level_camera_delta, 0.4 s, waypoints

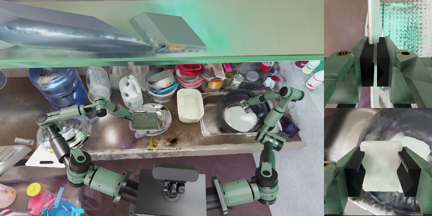R 578 1097 720, -22 90 37, 87 1 50, 30. L -195 1221 657, 41 90 14, 91 -42 8, 2. Camera 1449, 2 85 52, 100 -2 0

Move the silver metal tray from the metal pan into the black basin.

R499498500500500500497 L499459514500500500498
